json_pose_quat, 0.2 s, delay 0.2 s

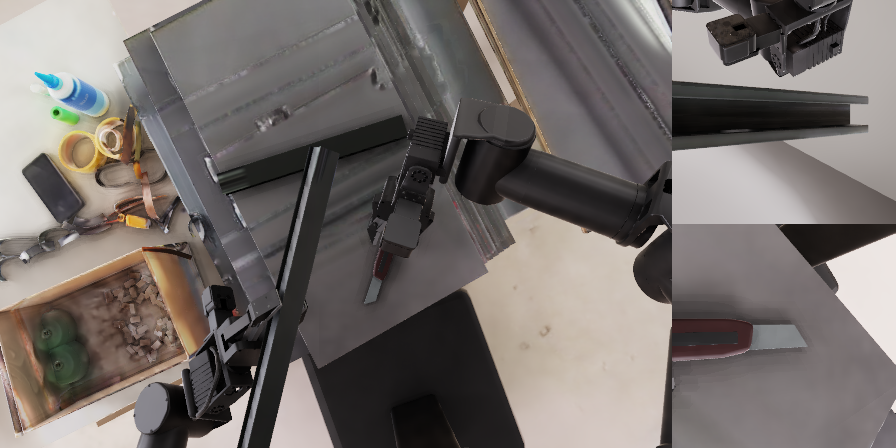R 367 -73 241, -48 37 -80, 62 78 -1, 41. L 339 103 405, 38 -81 45, 41 59 70, 37. Camera 395 -21 1116, 3 3 -100, -35 -94 -4
{"right": {"position": [0.367, -0.073, 0.241], "rotation": [0.302, -0.312, -0.895, -0.102], "gripper": 0.041}, "left": {"position": [0.339, 0.103, 0.405], "rotation": [0.847, 0.445, 0.276, -0.096], "gripper": 0.037}}

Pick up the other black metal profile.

{"right": {"position": [0.368, -0.074, 0.244], "rotation": [0.300, -0.312, -0.896, -0.100], "gripper": 0.042}, "left": {"gripper": 0.025}}
